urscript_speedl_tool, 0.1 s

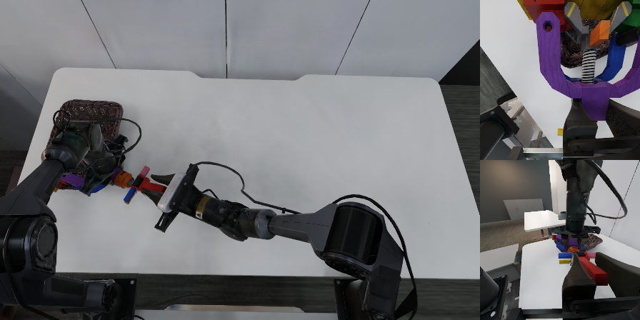R -187 689 240, -89 19 40, 41 0 91, 35. L -312 764 299, -6 100 2, 41 1 91, 36. Camera 903, 2 91 41, 100 -3 0

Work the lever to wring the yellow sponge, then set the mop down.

speedl(in_tool([0.002, -0.006, -0.003, 0.00, 0.00, 0.00]), a=5) # right
rq_move(164) # right
speedl(in_tool([0.000, 0.000, 0.000, 0.00, 0.00, 0.00]), a=5) # left
rq_move(254) # left
